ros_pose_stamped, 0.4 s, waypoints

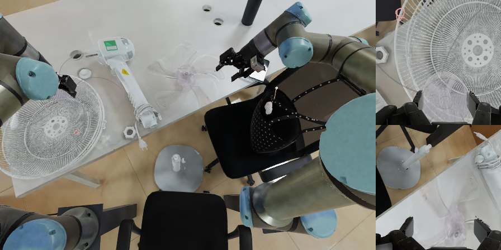R 540 -215 148, -3 56 -83, 17 82 55, 87. L 460 388 194, 0 0 -100, 17 98 0, 66. Camera 92 2 767, 35 -7 -93, -9 -100 4
right_pose: {position: {x: 0.5398, y: -0.2148, z: 0.1475}, orientation: {x: -0.079, y: -0.953, z: -0.289, w: 0.042}}
right_gripper: {position: 0.0873}
left_pose: {position: {x: 0.4596, y: 0.3884, z: 0.1945}, orientation: {x: -0.088, y: -0.996, z: 0.000, w: 0.001}}
left_gripper: {position: 0.0661}

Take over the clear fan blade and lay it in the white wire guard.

right_pose: {position: {x: 0.5967, y: -0.3301, z: 0.1202}, orientation: {x: -0.163, y: -0.974, z: -0.155, w: 0.023}}
right_gripper: {position: 0.0876}
left_pose: {position: {x: 0.4370, y: 0.4596, z: 0.1921}, orientation: {x: -0.113, y: -0.994, z: -0.001, w: 0.000}}
left_gripper: {position: 0.0252}
